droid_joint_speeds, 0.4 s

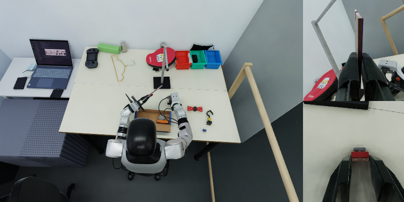R joints -35 -30 23 29 39 31 2, 428 -173 13, 79 18 -58, 22 -98 0, 22. L joints -18 3 -5 4 -2 -23 -44, 334 -4 209, 51 -77 39, -68 -63 -38, 4. Camera -186 -34 1072, 49 1 -87, 3 -100 1

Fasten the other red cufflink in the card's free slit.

[-0.01, -0.03, -0.01, 0.01, 0.00, 0.00, 0.03, 0.86, 0.00, 0.00, 0.00, 0.00, 0.00, 0.00, 0.00, 1.00]
